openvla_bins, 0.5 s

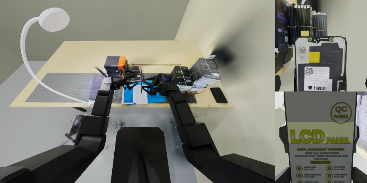R 35 -44 472, -96 -23 14, 1 49 87, 70. L -11 -83 491, 97 -23 11, -2 -49 -87, 99. Base. Camera 561, -1 -49 -87

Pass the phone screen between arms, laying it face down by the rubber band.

128 128 128 128 128 128 150 148 129 128 127 129 127 253 128 128 128
